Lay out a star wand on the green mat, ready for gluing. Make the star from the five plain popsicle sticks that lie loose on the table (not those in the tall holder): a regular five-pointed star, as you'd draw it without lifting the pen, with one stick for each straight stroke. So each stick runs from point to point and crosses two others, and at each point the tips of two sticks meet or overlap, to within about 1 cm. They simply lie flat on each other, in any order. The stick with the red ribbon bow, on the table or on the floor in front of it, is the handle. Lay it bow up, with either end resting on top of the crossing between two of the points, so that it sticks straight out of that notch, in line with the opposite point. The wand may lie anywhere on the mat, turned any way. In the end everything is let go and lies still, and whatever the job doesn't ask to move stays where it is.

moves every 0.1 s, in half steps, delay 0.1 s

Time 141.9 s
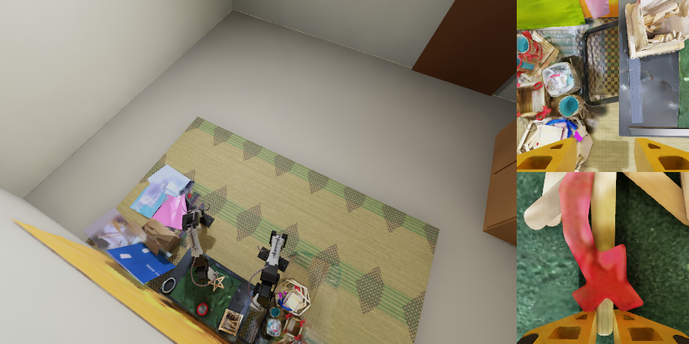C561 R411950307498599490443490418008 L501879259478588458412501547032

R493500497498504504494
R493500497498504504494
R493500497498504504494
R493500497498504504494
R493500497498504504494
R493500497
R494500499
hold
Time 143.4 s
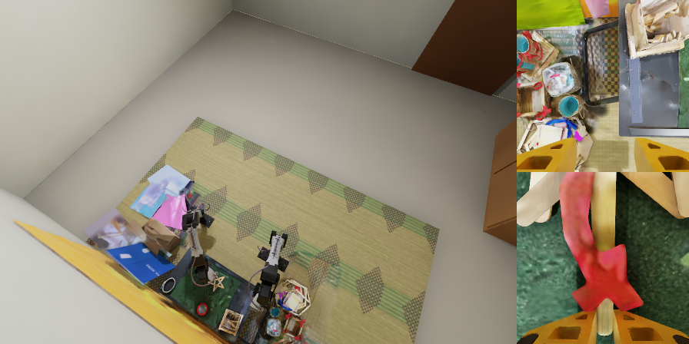C561 R410947307495599489442488419008 L501879259478588458412501547032

R500448493
R506484479492498496494
R505508482492498496494
R502510492
R499518503
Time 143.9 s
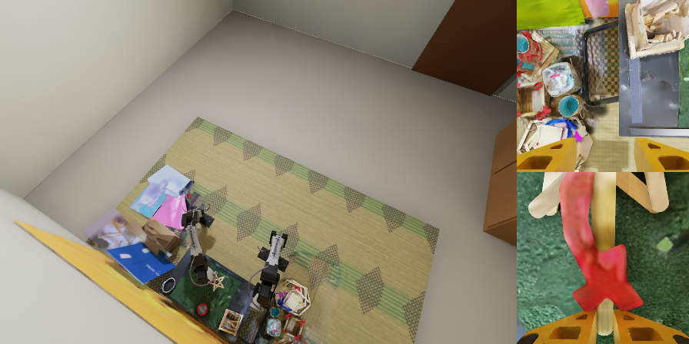C561 R410943306496599488442488419008 L501879259478588458412501547032

R499522503
R500522500502498499494
R498522501
R498520501503500501494
R498520501
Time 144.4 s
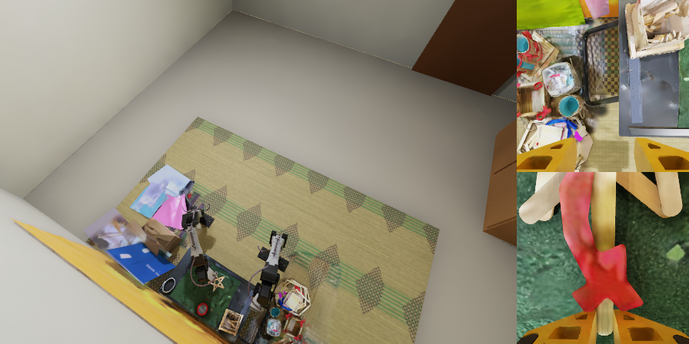C561 R410947306496599488442488419008 L501879259478588458412501547032

R500520500
R500516500
R498510501
R498504501
hold
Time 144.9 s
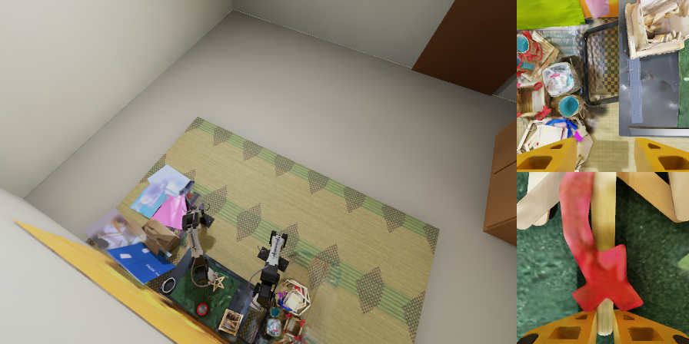C561 R410950306495599489442488419008 L501879259478588458412501547032

hold
R500502500500500500517
R500502500500500500517
R500502500500500500512
hold
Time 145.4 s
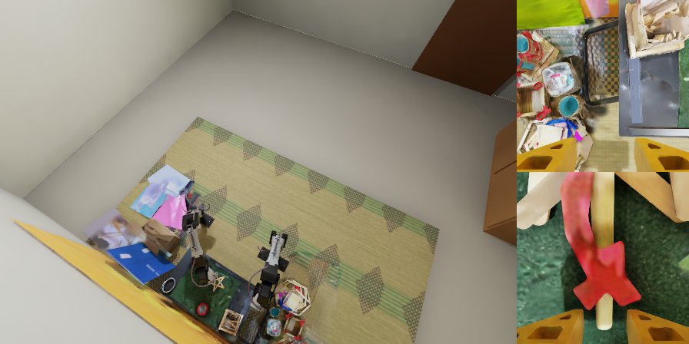C561 R410950306495599489442488419023 L501879259478588458412501547032

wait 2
R502456492488500496500
R504412481477500494500
R515384480475498488515
R527364482476498482515
R547368476481496479519
R566378473483494475513
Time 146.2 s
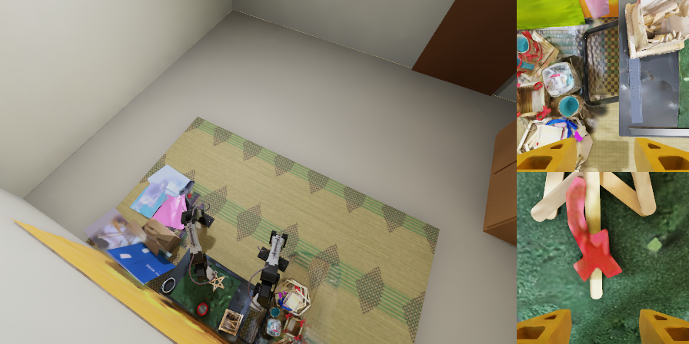C561 R412937304498599483442485420044 L501879259478588458412501547032

R582390472484494472506
R588400473487494470500
R564428481492496477500
R540460488494498484500
R519486497501500490500
